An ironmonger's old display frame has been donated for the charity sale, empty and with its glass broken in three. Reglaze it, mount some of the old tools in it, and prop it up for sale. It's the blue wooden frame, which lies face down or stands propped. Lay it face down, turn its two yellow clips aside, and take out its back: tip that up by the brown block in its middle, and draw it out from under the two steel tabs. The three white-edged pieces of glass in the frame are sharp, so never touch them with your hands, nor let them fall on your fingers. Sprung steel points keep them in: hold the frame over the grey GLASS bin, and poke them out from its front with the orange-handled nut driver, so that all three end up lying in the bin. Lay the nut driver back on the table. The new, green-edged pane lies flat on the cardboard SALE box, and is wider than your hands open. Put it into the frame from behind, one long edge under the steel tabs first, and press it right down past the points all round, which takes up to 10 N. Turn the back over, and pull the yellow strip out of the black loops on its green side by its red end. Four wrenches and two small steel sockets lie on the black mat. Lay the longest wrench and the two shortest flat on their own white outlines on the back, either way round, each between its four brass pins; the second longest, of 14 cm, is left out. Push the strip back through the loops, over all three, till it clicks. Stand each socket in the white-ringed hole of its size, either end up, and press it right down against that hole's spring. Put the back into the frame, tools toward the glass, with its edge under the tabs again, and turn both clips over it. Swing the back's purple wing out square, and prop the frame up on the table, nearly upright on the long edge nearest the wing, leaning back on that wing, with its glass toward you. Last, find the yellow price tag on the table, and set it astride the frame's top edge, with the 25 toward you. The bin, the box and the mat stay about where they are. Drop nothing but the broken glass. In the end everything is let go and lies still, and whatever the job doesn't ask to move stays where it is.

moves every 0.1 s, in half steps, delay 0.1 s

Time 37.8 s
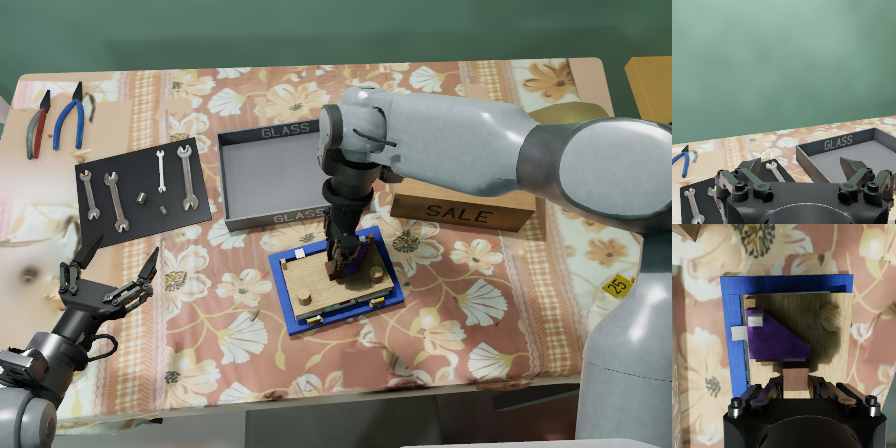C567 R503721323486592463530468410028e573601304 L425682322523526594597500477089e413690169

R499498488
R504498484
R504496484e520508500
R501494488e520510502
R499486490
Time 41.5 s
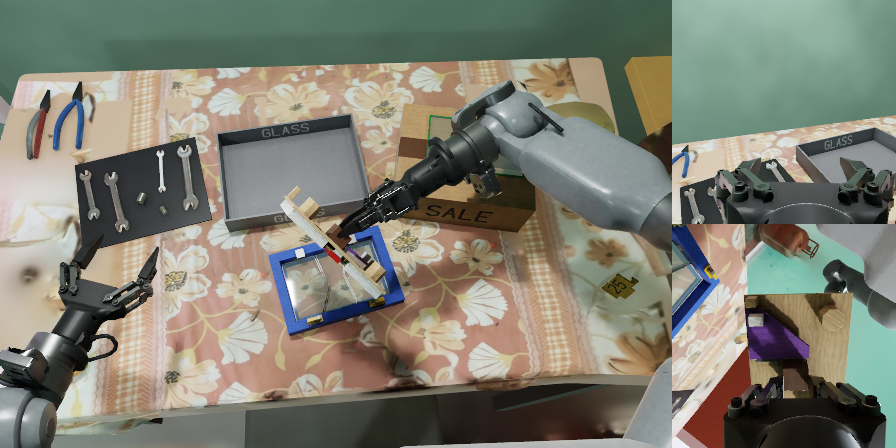C567 R503676320416510447522418448028e616633293 L425682322523526594597500477089e413690169

R488502483461530528490e549570455
R497500492453536532490e554574443
R508508503449542527490e555570433
R519516512446544523490e556562425
R530522517444542519490e552550423
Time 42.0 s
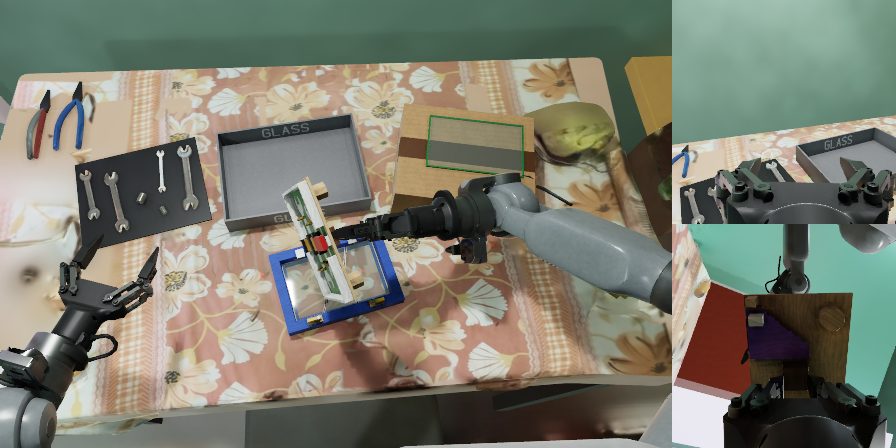C567 R500675320406474480531409472028e628649281 L425682322523526594597500477089e413690169

R534532517446536513490e545538426
R535536515455530508490e537526435
R529530511465524505490e527516448
R518522504478514502490e517508468
R508510499492504501490e507504487
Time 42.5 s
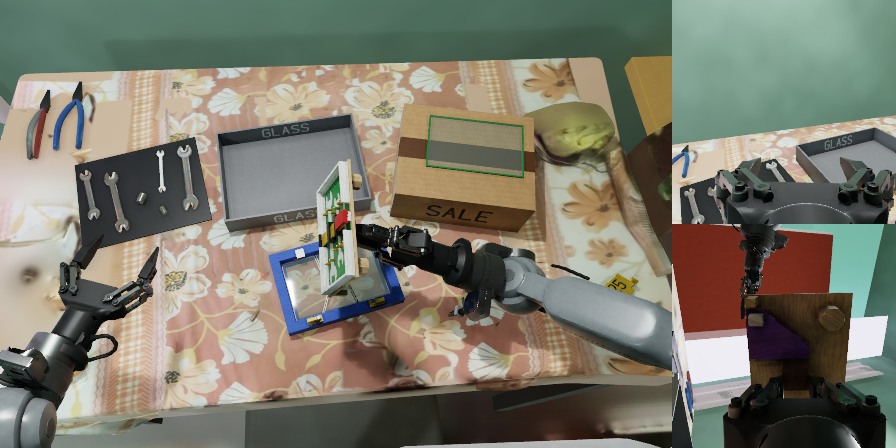C567 R507681325408465518535406499028e637656267 L425682322523526594597500477089e413690169

hold
hold
hold
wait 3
L506500503500502498500e500504504
L523500512502510496500e498514518
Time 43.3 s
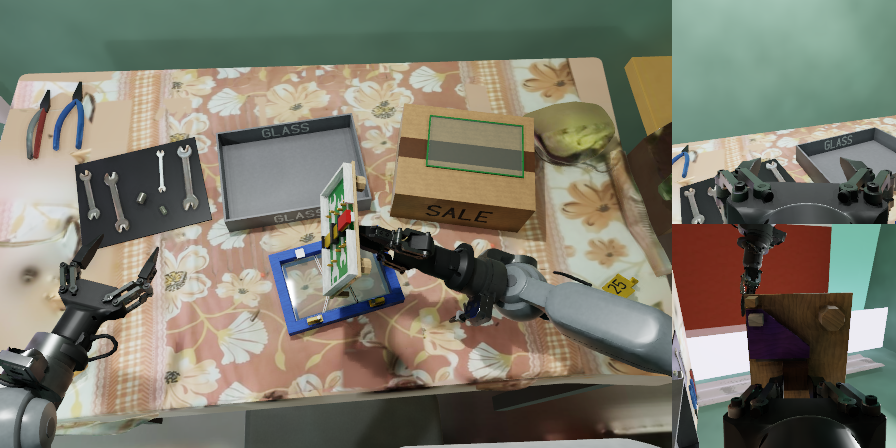C567 R507681325408465520536407501028e638657265 L425682322523526594597500476089e413691170

L548502523503518492500e496528540
L571500535505528490500e494540560
L595498539507538489500e492546580
L611494541507544489500e490548598
L625492536507550491500e491544614
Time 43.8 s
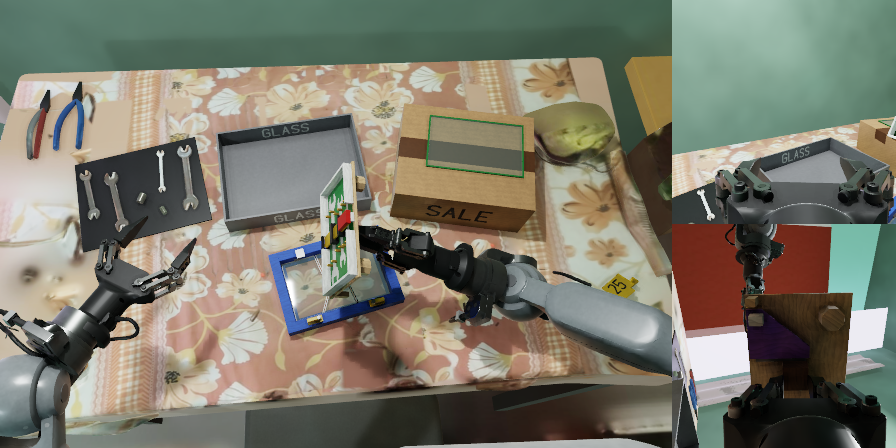C567 R507681325408465520536407501028e637657265 L443682328547520586588494454089e412698183

L636486529507556495500e488538625
L637486520506558499500e487526635
L632486507504560504500e486514639
L621490496503562508500e486500639
L602492488503558512500e485488635
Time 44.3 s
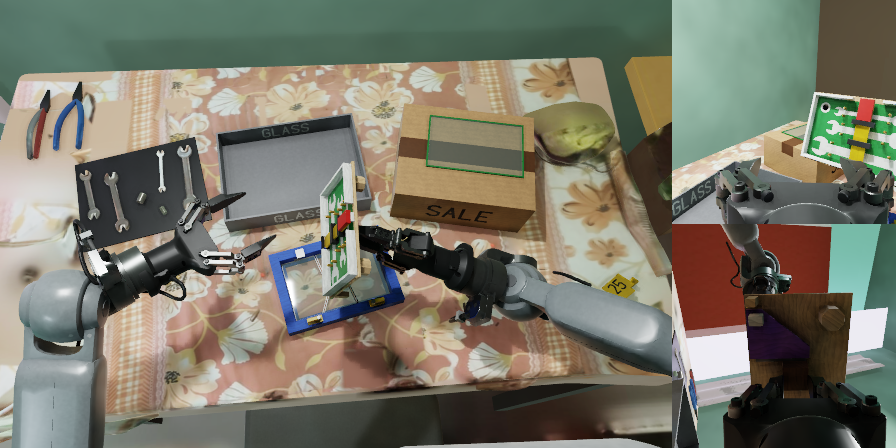C567 R507681325408465520536407501028e637657265 L478679332584516552553496415089e410705214

L582500484500552516500e486476621
L562502480498548518500e487470609
L542504480498540518500e489466595
L525506486498532518500e491468575
L515506489499522514500e493472556
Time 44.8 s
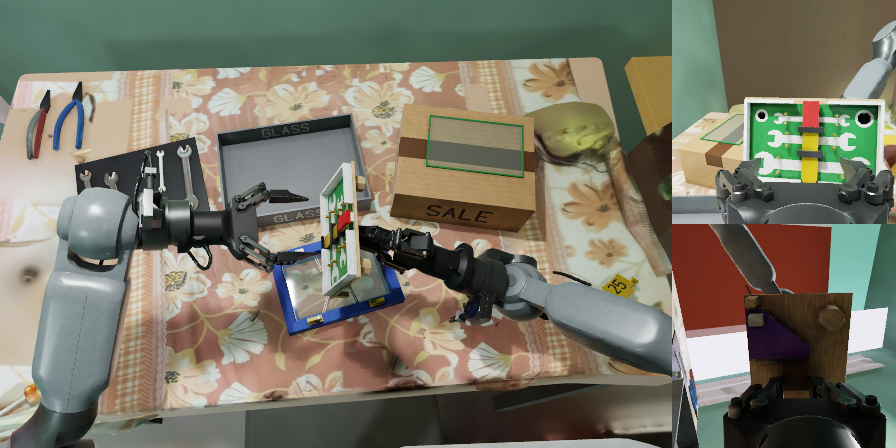C567 R507681325408465520536407501028e637657265 L495679326595529512513500401089e407700241

L506502497499512508500e495482532
L500504498500506504500e499492512
hold
hold
hold
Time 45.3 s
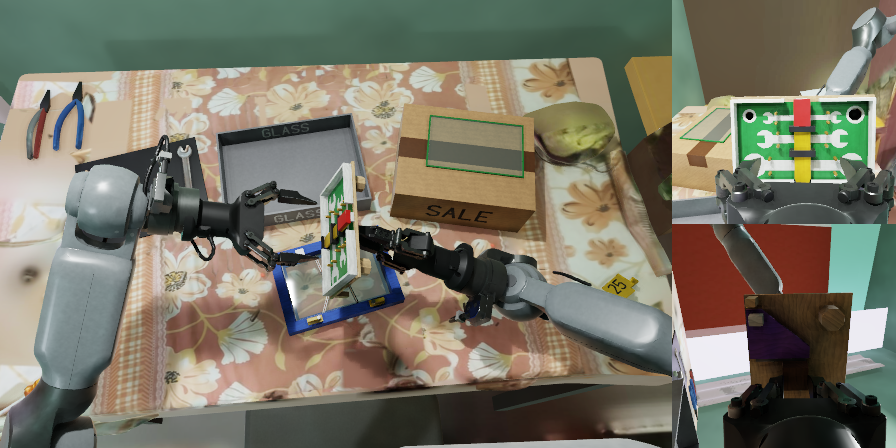C567 R507681325408465520536407501028e637657265 L497680325594534504504500400089e406697248

hold
L508502499500500500460
L516504500500500500460
L518506498500500500469e478482498
L517504496500500500488e468474497
L512508497
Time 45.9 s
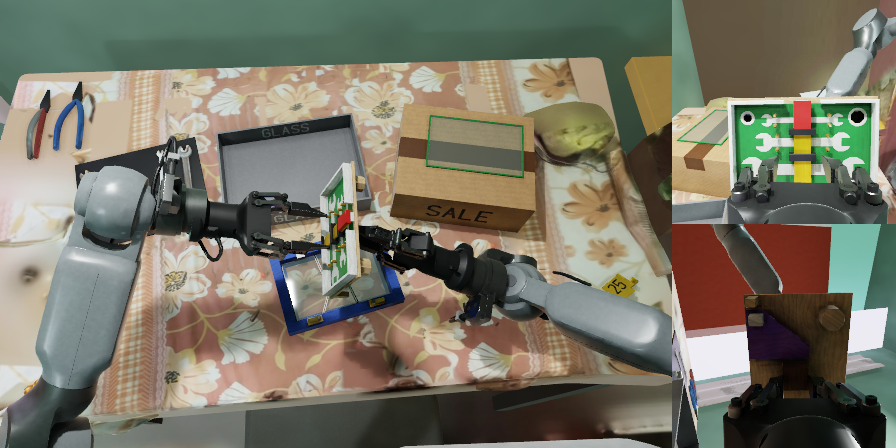C567 R507681325408465520536407501028e637657265 L499681325594534504504500400050e404695248

L517506496
L516504498e478480502
L510500497e468470501
hold
hold
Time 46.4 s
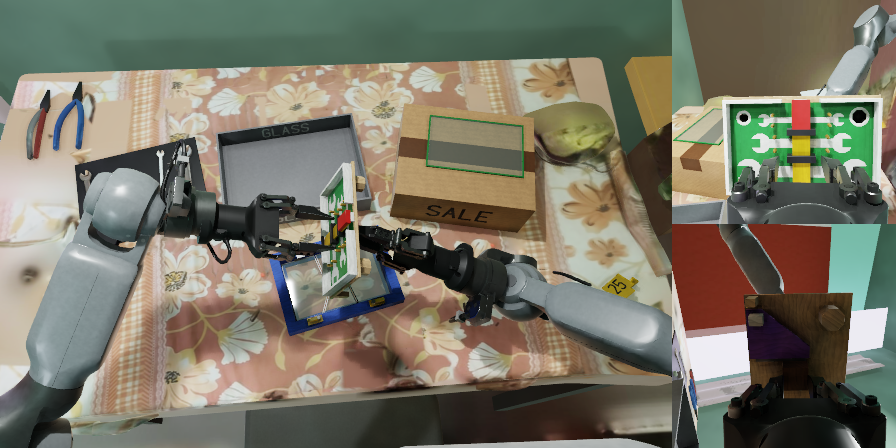C567 R507681325408465520536407501028e637657265 L502682325594534504504500400049e400691248

hold
hold
hold
L500500500500500502460
L500500500500500502460
L500500500500500500463
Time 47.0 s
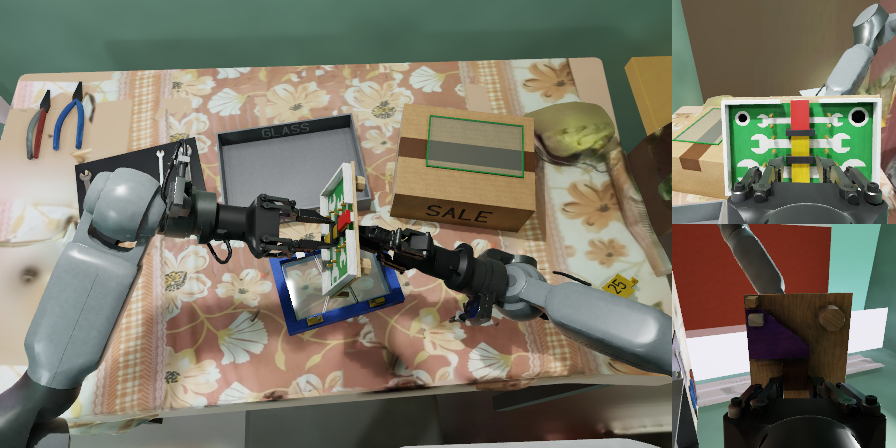C567 R507681325408465520536407501028e637657265 L502682325594535504504500400035e399690248

L500502500500500500470
L500502500500500500469
L500502500500500500469
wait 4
R500500500500500500514
R500500500500500500511
R500500500500500500509
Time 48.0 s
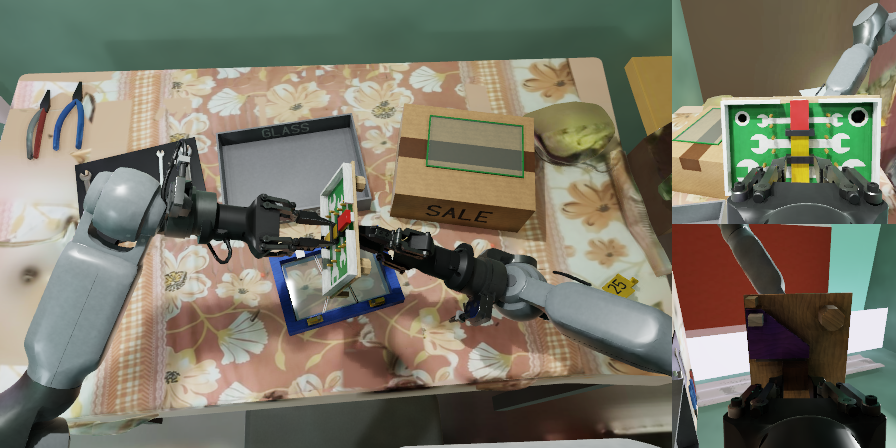C567 R507681325408465520536407501032e637657265 L502682325594535504504500400032e399690248

hold
hold
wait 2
R516506475
R535512453
R545520446
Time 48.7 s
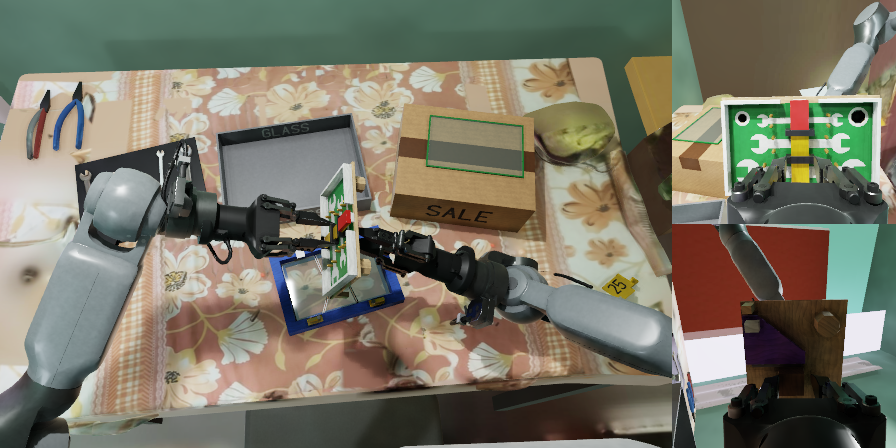C567 R509681321409464519536407500037e638656264 L502682325594535504504500400032e399690248

R536518463
R529516469
R527514469
R525514470
R522512478
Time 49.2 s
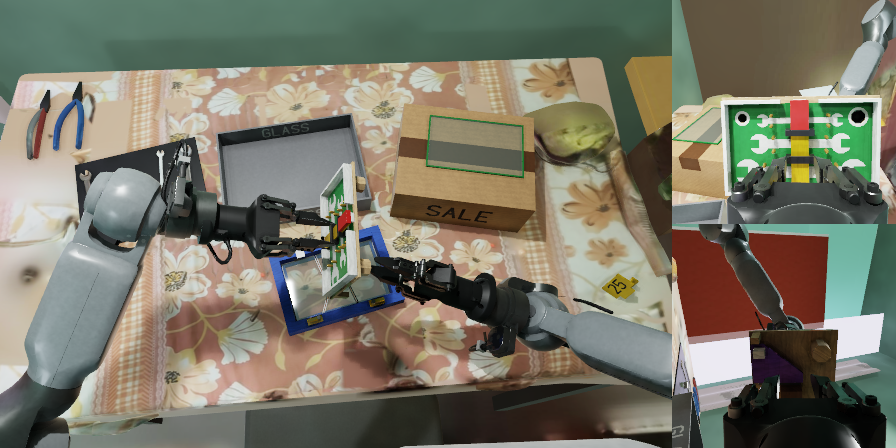C567 R516684312408465519536407501037e643654257 L502682325594535504504500400032e399690248

R518510482
R516510485
R511508487
R511508491
R509506491
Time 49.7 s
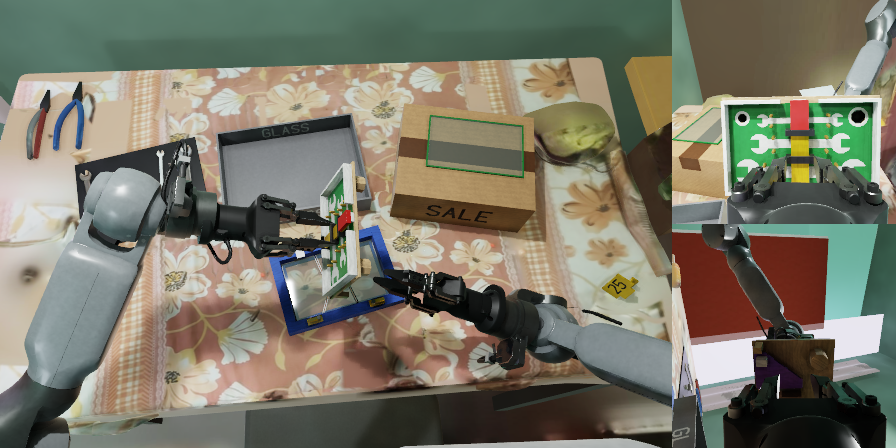C567 R519685308408465519536407501037e644652254 L502682325594535504504500400032e399690248

R509506491
R509506491
R509508491
R507506495
R504504498
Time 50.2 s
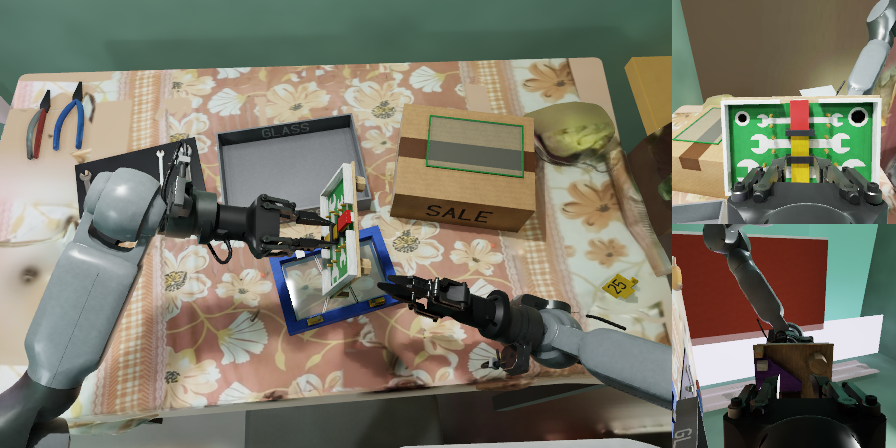C567 R521685306408465519536407501037e645652252 L502682325594535504504500400032e399690248

R504504500
R504504500
R502504500
R502504500
R502504500
R504504500
R504504500
R502504500
R502504500
R502504500
R502504500
R502504500
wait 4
L472512495497496514490
L445526491495494530490
L457516490498496524490e446438493
L461516488498498522490e446430493
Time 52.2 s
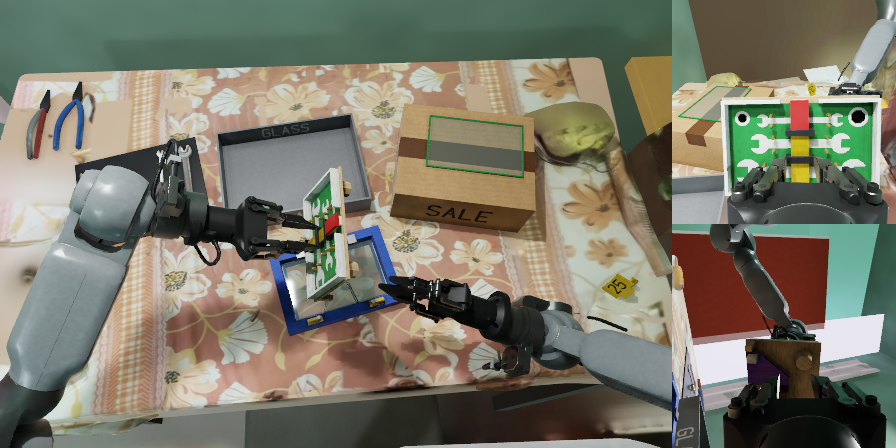C567 R521686306408465520536407501037e645652252 L496685324589545506507498400032e394685247

L445530485495496532490
L459520492498496524490
L461518488498498522490
L443528484495496530490e461426492
L457516492496496522490e463428492
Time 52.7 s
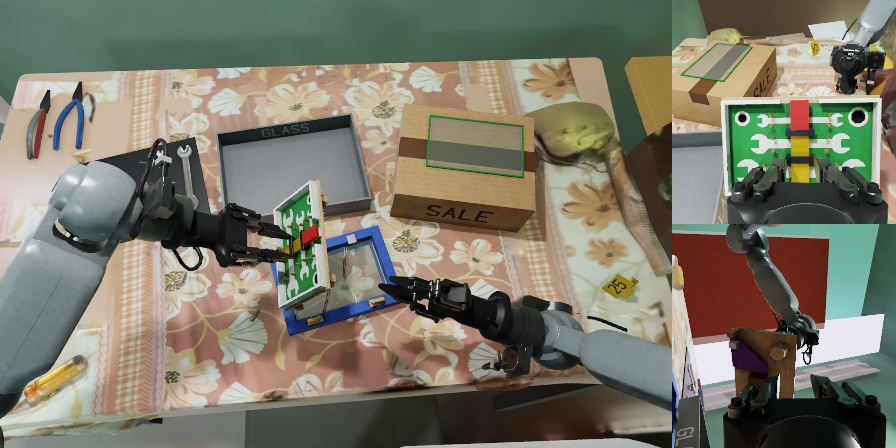C567 R521686306408465520536407501037e645652252 L485690322577564506511496401032e385672246

L457518492496496524490
L445530485495496532490
L455518490498498524490
L453520489496496524490
L443530486495494530490
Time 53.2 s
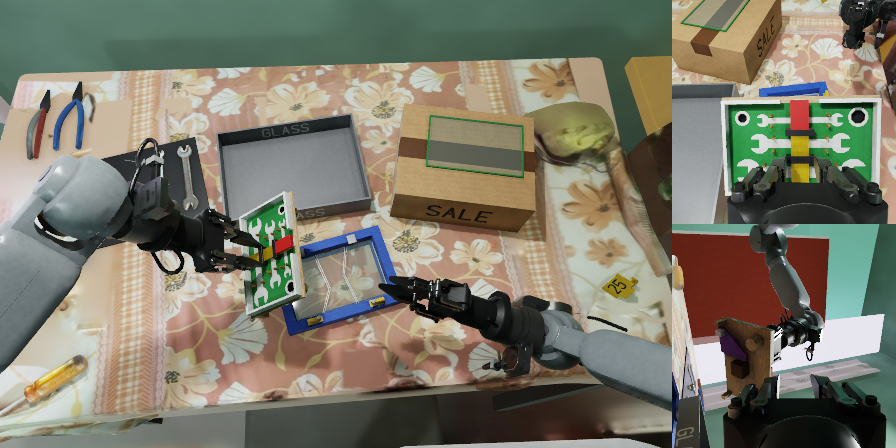C567 R521686306408465520536407501037e645652252 L473695319561579506515496401032e377651245

L449522491497494526490e486398495
L447524489495496528490e496396500
L435530486495496534490
L451520491496496524490
L451522489496496524490
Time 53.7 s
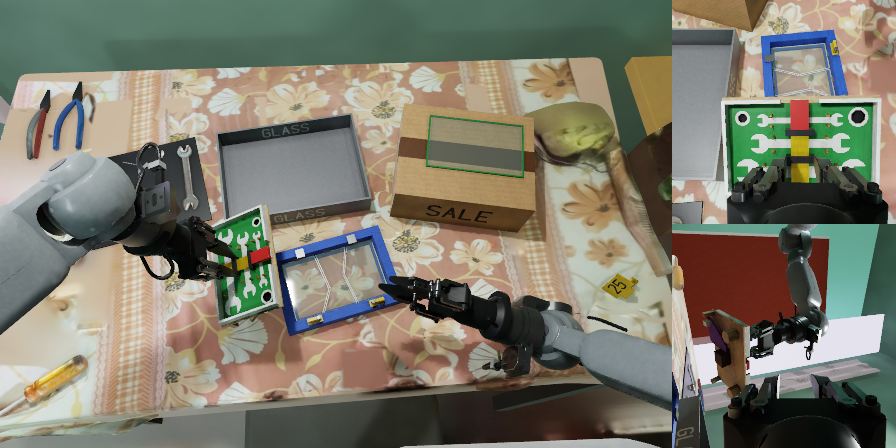C567 R521686306408465520536407501037e645652252 L461701317541591505521496402032e376624246

L441534488495494530490
L453526489498496524490e527410513
L455530488496496522490
L453540487496496524490
L453542487496496524490e543434530
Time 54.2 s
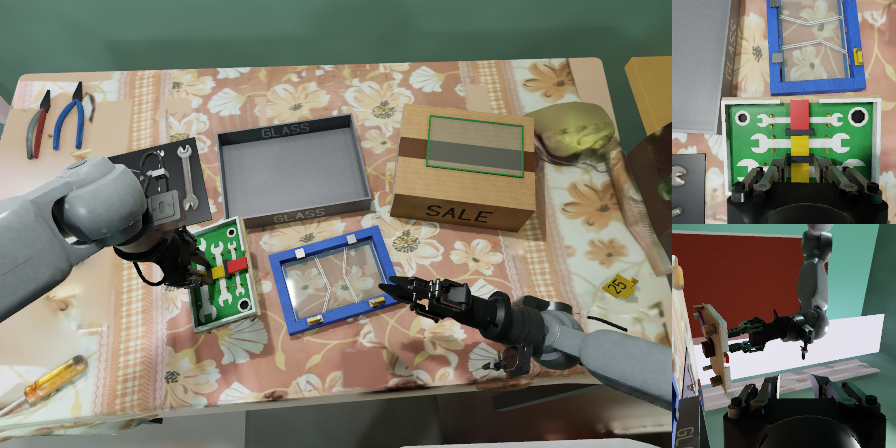C567 R521686306408465520536407501037e645652252 L449708316522598504526498403032e382604249

L461536488496498520490e539446530
L469530491496498516490
L477526492497498512490
L483524492497498510490e528474523
L485520492497500508490e532468521
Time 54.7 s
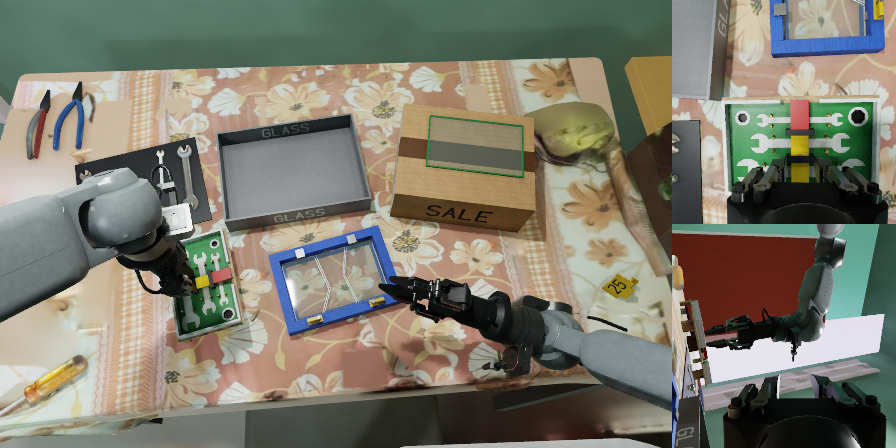C567 R521686306408465520536407501037e645652252 L442715314507600501528499404032e389594255

L484514496499500506490
L486512499499498506490
L488512497497498506490e530474519
L490514497497500506490e540466524
L484510500499500506490
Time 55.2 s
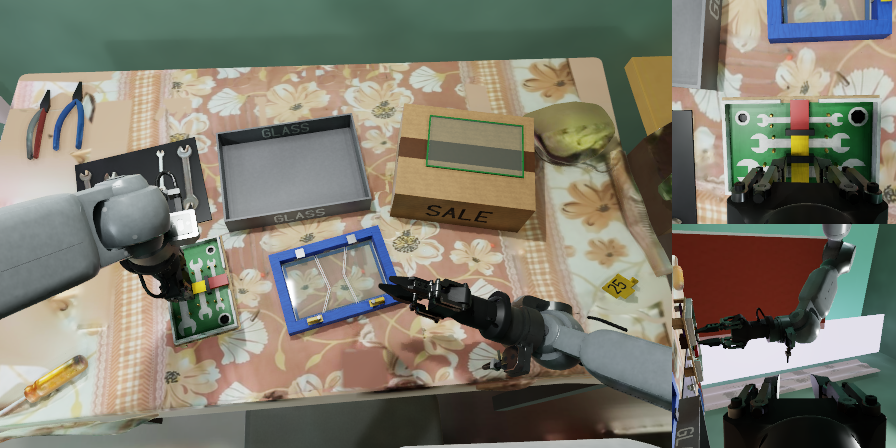C567 R521686306408465520536407501037e645652252 L439719313502600500529499404032e396589260

L490508499
L496504500e512490505
Le512490505
hold
hold
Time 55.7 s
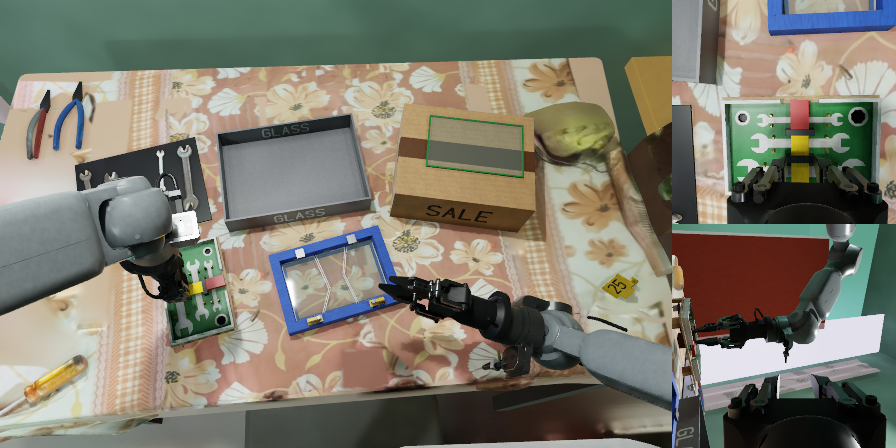C567 R521686306408465520536407501037e645652252 L438720313500600499529499404032e400585262

hold
L500506502
L500512502
L500514498e528482517
L502516498e540474520
L494514499
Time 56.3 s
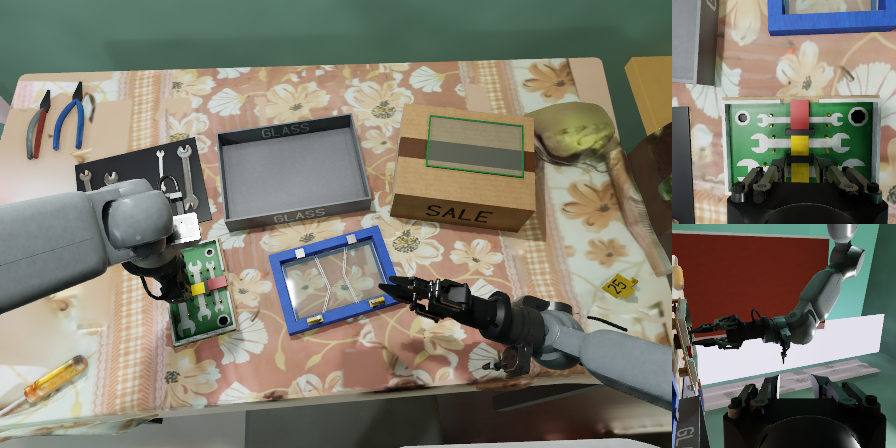C567 R521686306408465520536407501037e645652252 L438722313501600500529499404032e402584264

L496514498
L498516498e534484519
L500516498e544478522
L494512499
L500500500
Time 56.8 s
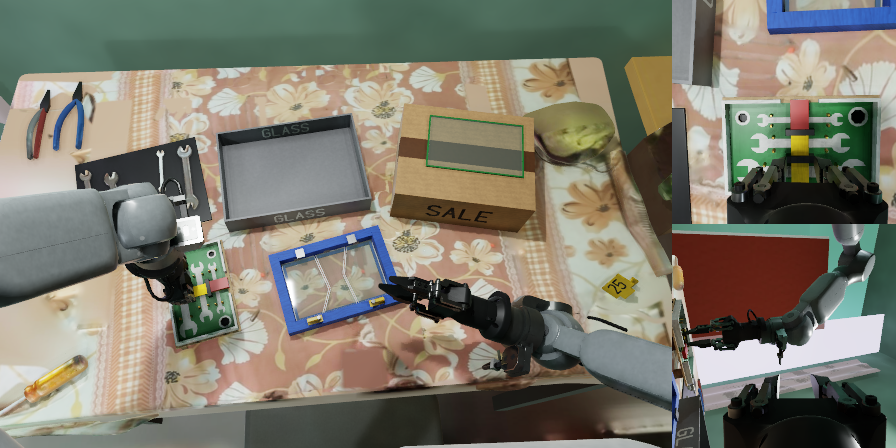C567 R521686306408465520536407501037e645652252 L438724313501600499529499404032e410580268

hold
L498500500
L498500498
hold
L500500498500500500515
L500500498500500500515
L500500498500500500514
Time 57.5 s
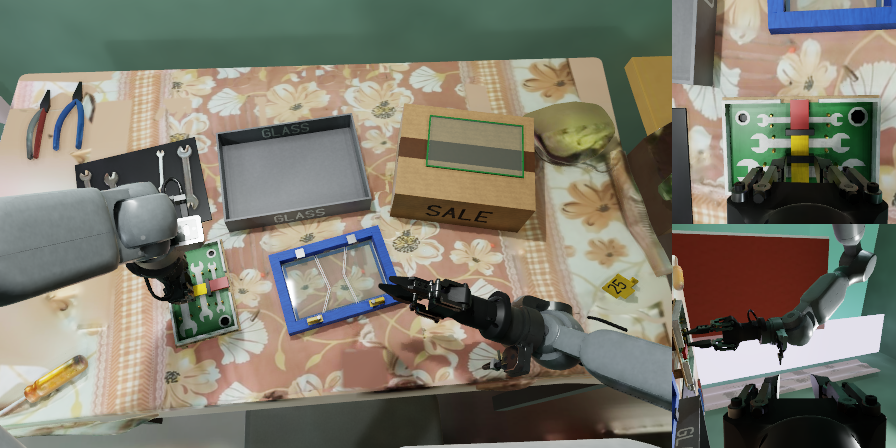C567 R521686306408465520536407501037e645652252 L438724313500600500529500404037e410580268

L500502496498500500505
hold
hold
hold
L506464501
L512424501
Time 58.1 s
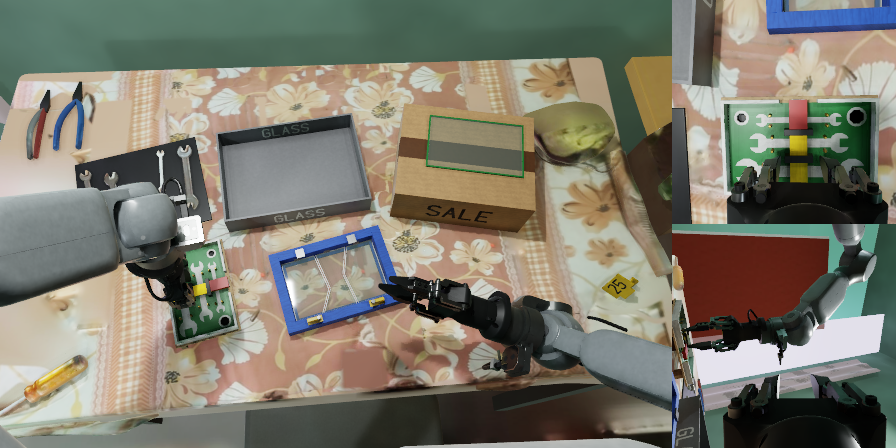C567 R521686306408465520536407501037e645652252 L439723313501600499529499404046e411579267

L523402506
L530406503e555430455
L522446502e547452474
L502482502
L498502496
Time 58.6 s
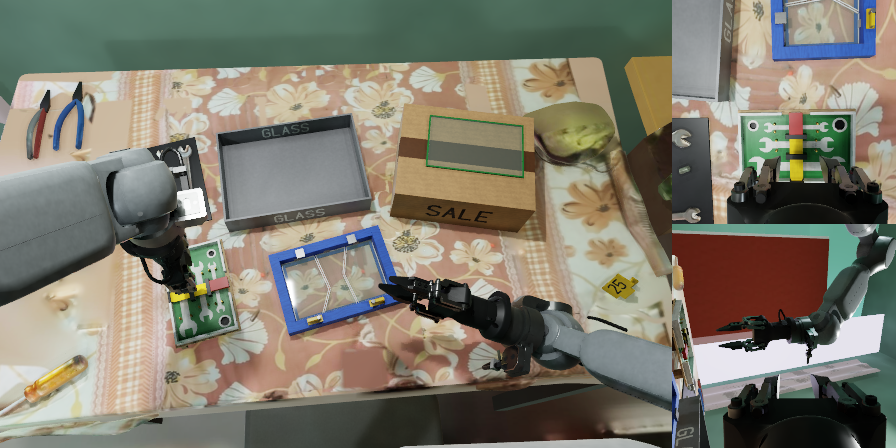C567 R521686306408465520536407501037e645652252 L443705314500600499529499404046e418567259

L500502496
L500500496
L500500496
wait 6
L515506516502500500500e509504513
L555520558506500499500e533516553
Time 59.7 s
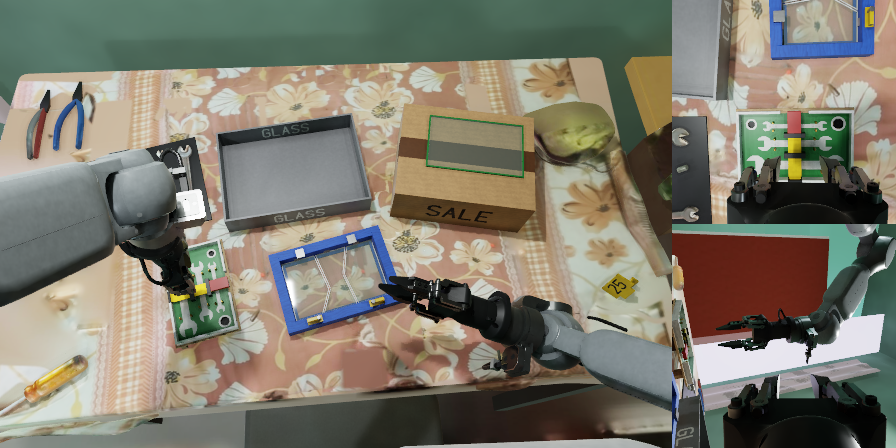C567 R521686306408465520536407501037e645652252 L444705314501600499529499404046e420568261

L613540602509500495500e567538599
L671560617509500491500e590562625
L709574599506500484500e598582626
L707572565502502482500e586584603
L643550534499500486500e558562564
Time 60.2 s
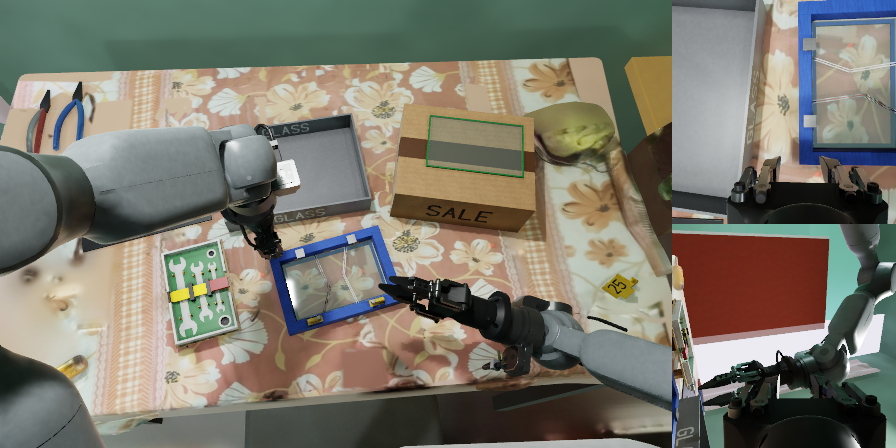C567 R521686306408465520536407501037e645652252 L480718334509600504530501405046e435579282

L563520514499500494500e524528526
L513504509
L501500506
hold
hold
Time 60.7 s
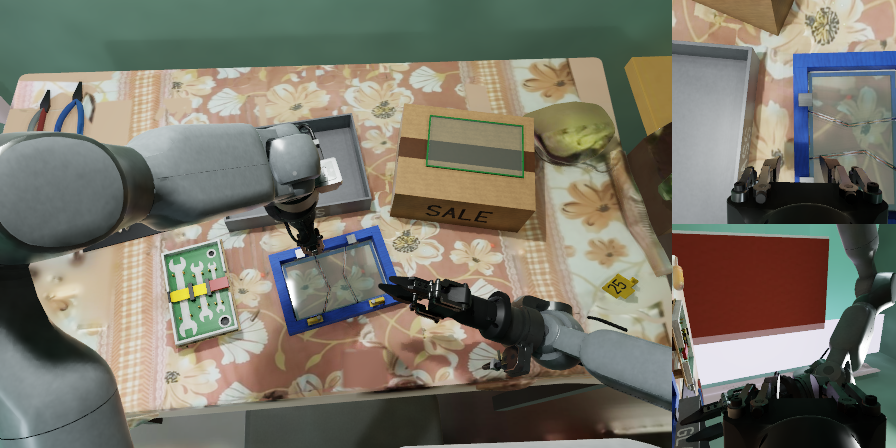C567 R521686306408465520536407501037e645652252 L493722337513599503530499405046e442586290

L502508500500500500490
L502514500500500500490
L502518500502500500493
L504516500
L504516496
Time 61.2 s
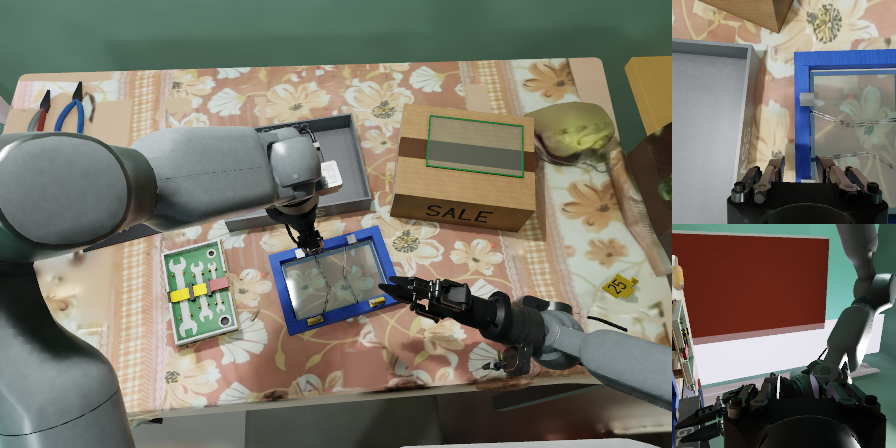C567 R521686306408465520536407501037e645652252 L493725337513599504530500405037e442587291

L505516494
L502512496
L502508498
L502504498
hold
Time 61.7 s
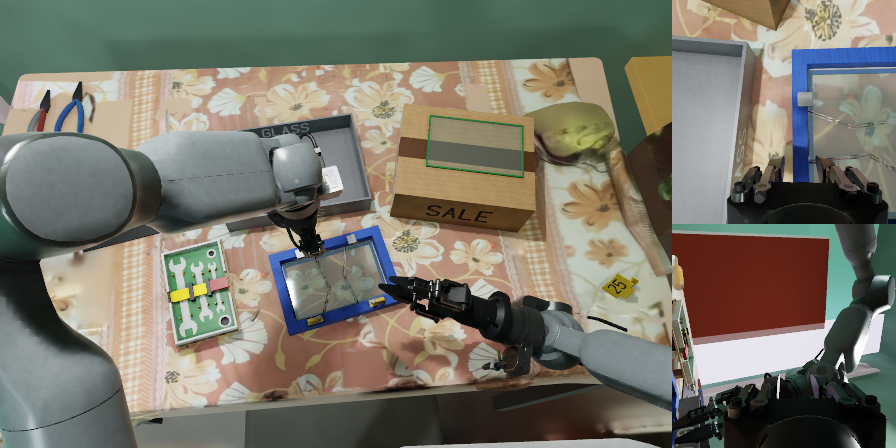C567 R521686306408465520536407501037e645652252 L493727337513599504530500405037e442589292

hold
hold
L500502500500500498463
L500502500500500498463
L498502500498500500475
L498500500500500500483
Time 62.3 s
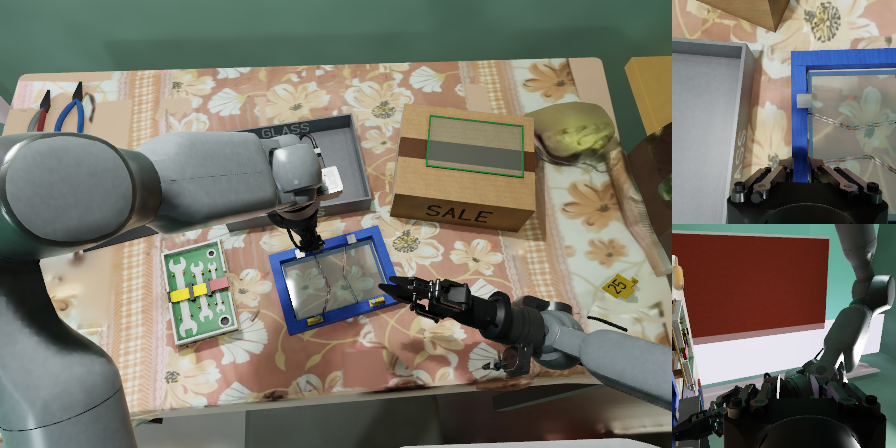C567 R521686306408465520536407501037e645652252 L494727337514599504530500405018e442589292

L498500500500500500483
L498500500500500500483
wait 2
L498488500
L498476500
L500446502
L502422504
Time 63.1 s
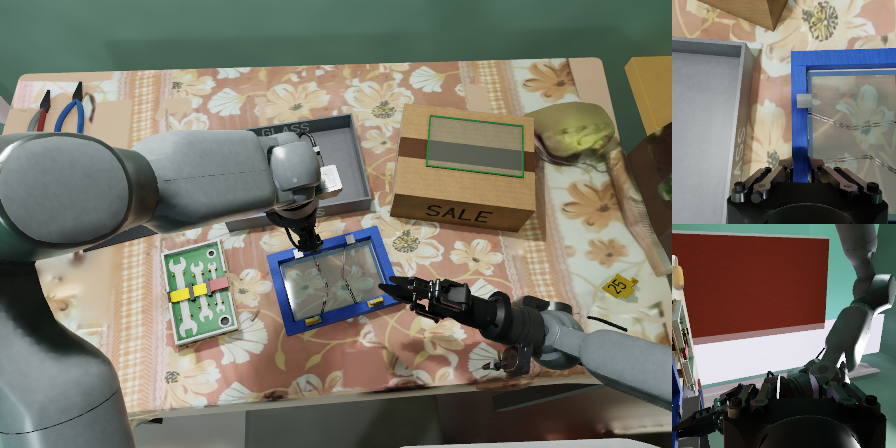C567 R521686306408465520536407501037e645652252 L493724336513599503529499404018e441587290

L494432495501484494490
L481454486499470488490
L472468475497466488490
L472466475497466488490e470460455
L474466475499466486490e481454450
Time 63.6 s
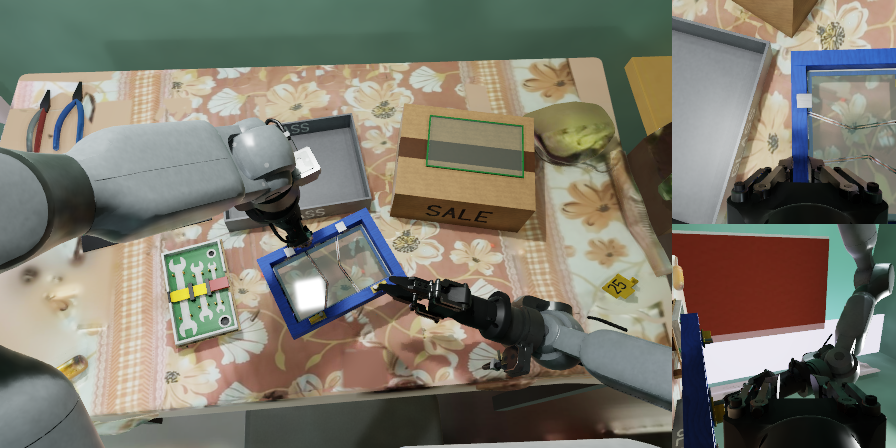C567 R521686306408465520536407501037e645652252 L489712333520598505548495412018e432579281

L470466477499466488490
L470468475497466486490
L472466475499466486490
L472466477499466486490e490460443
L476466476497466486490e504454442
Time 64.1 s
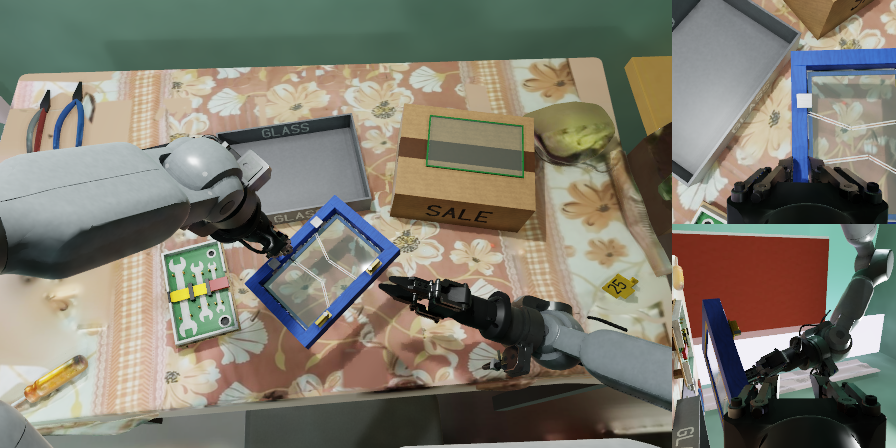C567 R521686306408465520536407501037e645652252 L482704326530595511572486432018e423572270

L481478486499480494490
L494492495
L502496502
L504496504
L504496504
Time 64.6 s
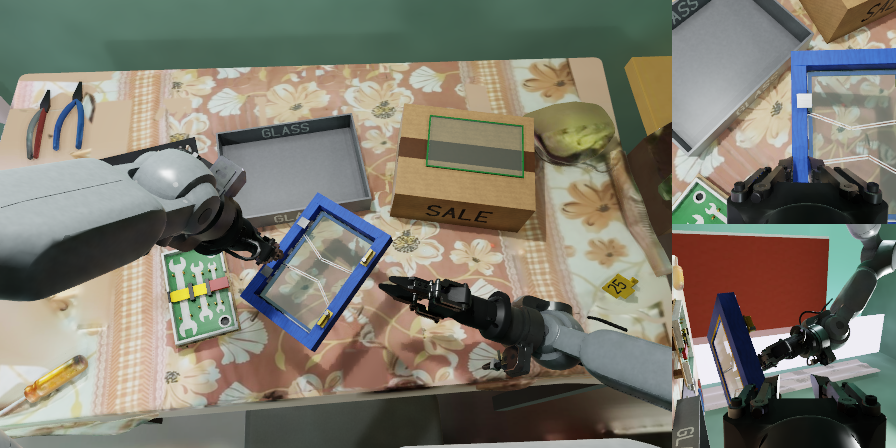C567 R521686306408465520536407501037e645651252 L479701324532594514578482441018e423567264

L504494504
L504496504
L504496504
L504496504
L504496504
L504496504
L502496504
L502496504
L500496504
L500496504
L500496502
L500498502
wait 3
R494506499501494486509
R488512499503488472509
R490506503505486468507
R490504503507486469500
R490504503507486469500
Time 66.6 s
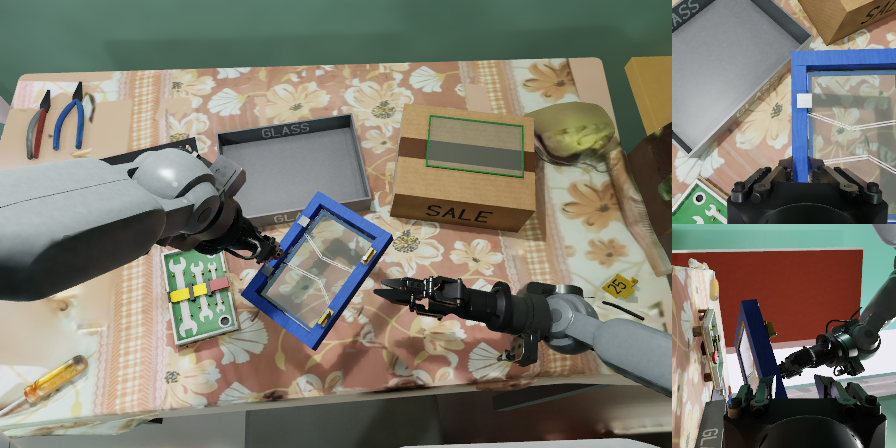C567 R519690305402483512517401503046e647647250 L479701324532594514578482441018e423567263

R488502503505486470500
R491496505504492484500
R492494503505494486500
R492506499504492480500
R492498503504490482500
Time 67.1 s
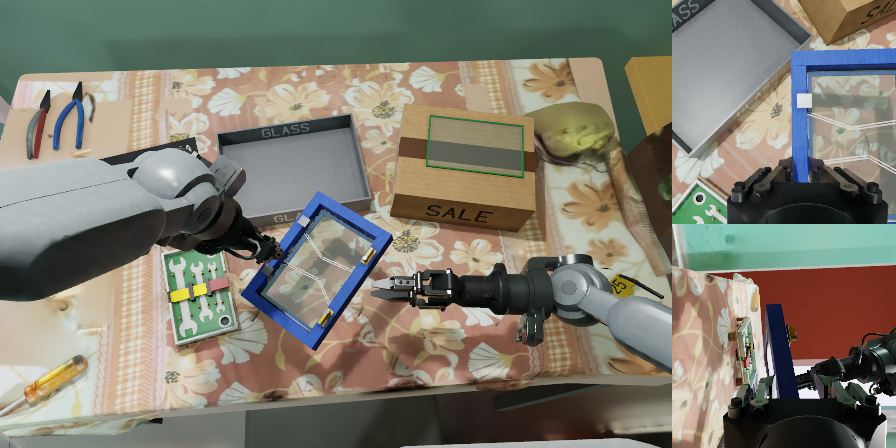C567 R517693305400505502495400501046e648643249 L479701324532594514578482441018e423567263

R494494503503494490500
R492498501503494490500
R490504497501492486500e496484516
R488500501504492484500e496480520
R490500499504492484500
